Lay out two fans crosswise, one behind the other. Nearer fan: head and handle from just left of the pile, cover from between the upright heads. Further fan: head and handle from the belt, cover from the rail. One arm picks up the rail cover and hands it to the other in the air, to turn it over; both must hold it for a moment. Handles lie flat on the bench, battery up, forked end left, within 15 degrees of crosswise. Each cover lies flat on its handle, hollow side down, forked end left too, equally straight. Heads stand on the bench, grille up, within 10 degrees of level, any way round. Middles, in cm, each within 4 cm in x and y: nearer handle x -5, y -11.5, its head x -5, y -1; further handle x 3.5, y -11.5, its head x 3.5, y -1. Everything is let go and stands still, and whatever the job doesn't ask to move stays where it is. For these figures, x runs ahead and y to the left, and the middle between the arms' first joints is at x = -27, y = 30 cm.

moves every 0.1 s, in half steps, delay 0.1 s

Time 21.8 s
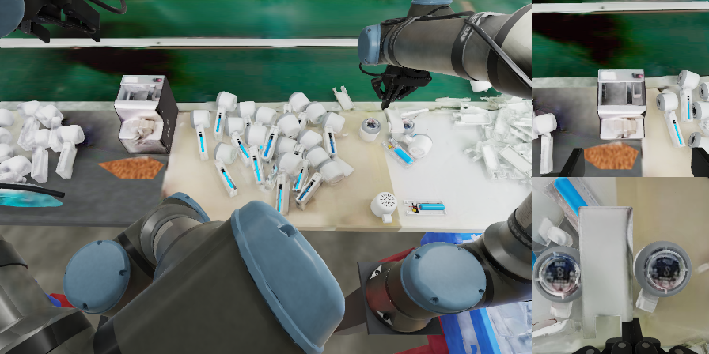C560 R589668406496599490400497501002 L414587373503588547600498498088

R514478371510408505498
R512486371510406505498
R512502367508406503498
R514510367508404503498
R514524367508404501498
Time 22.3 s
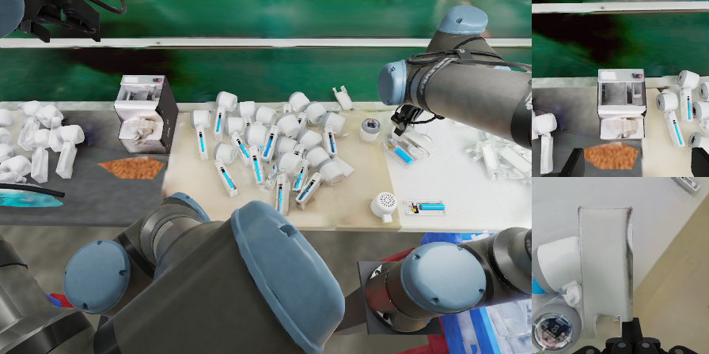C560 R592665377498600494424495435002 L414587373503588547600498498088

R514532367508404501498
R512540371506410500498
R512542377506414500498
R508538403504438500498
R504534427504458500498
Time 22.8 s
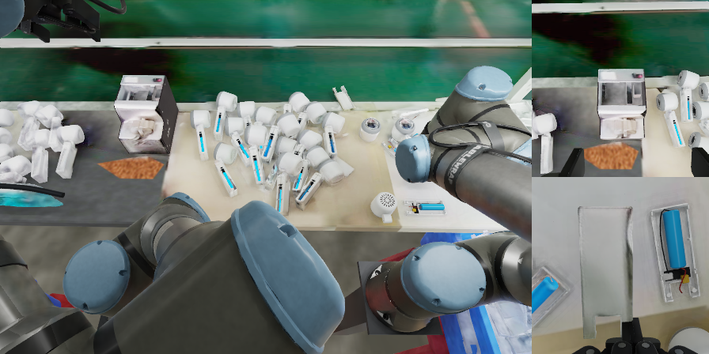C560 R595673347500600499486499401002 L414587373503588547600498498088

R501518466502482500498
R501506486500492500498
hold
hold
hold
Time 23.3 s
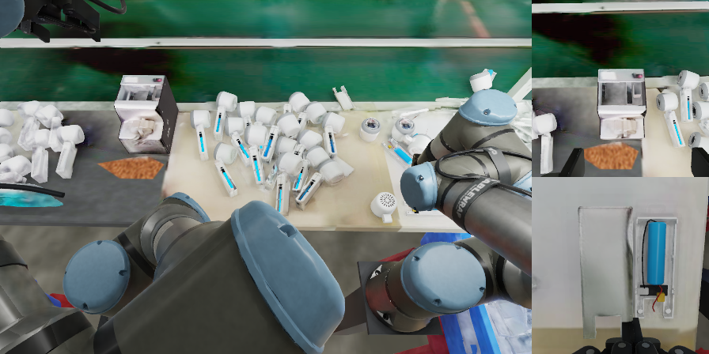C560 R595676340500600500499500400002 L414587373503588547600498498088

hold
R498504478
R499506456
R497514442
R500516446
R499522462
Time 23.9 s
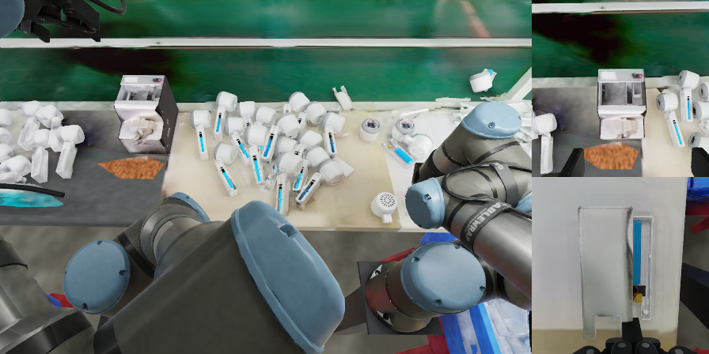C560 R595677334500600500499500400002 L414587373503588547600498498088

R500524478
R499524492
R500520496
R500512498
R500508498
